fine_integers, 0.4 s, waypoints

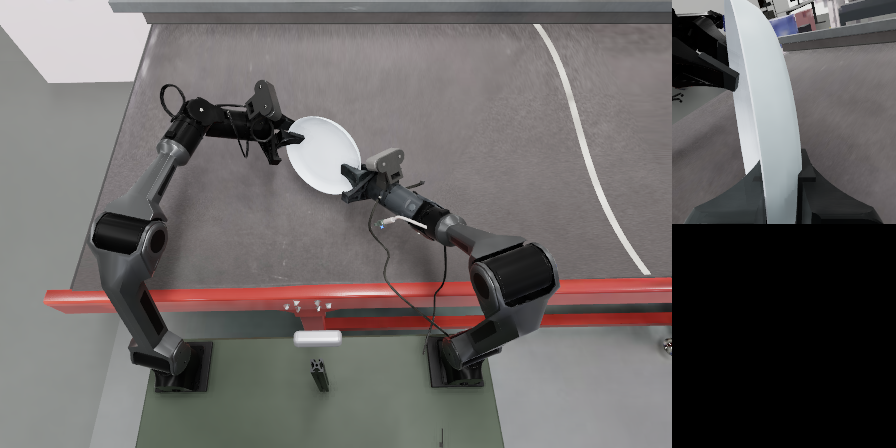R 382 -72 159, 72 67 -21, 60 -74 -29, 13. L 449 33 197, 31 -77 -55, 95 26 17, 28. Camera -150 -48 888, 47 0 -88, -2 -100 -1
38157,-7191,15914,-20002,-4512,-14289,1336,44894,3323,19666,14176,16914,-5573,2798

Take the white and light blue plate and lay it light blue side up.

38242,-7732,15437,-20407,-4557,-14229,0,43963,6278,21449,14042,16949,-5425,4634
